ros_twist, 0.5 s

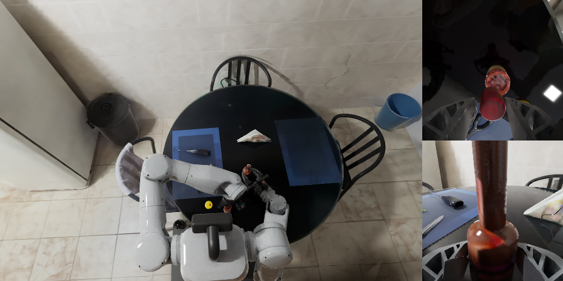R 417 -207 57, 84 49 -21, 50 -86 1, 46. L 235 -89 137, -1 0 -100, -61 79 1, 30. Camera -80 -9 1356, 48 0 -88, -5 -100 -2

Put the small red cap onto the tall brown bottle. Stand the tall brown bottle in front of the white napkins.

right_twist: {linear: {x: 0.000, y: 0.000, z: 0.000}, angular: {x: 0.00, y: 0.00, z: 0.00}}
right_gripper: {position: 0.033}
left_twist: {linear: {x: 0.111, y: -0.063, z: 0.056}, angular: {x: 0.00, y: 0.00, z: 0.45}}
left_gripper: {position: 0.013}
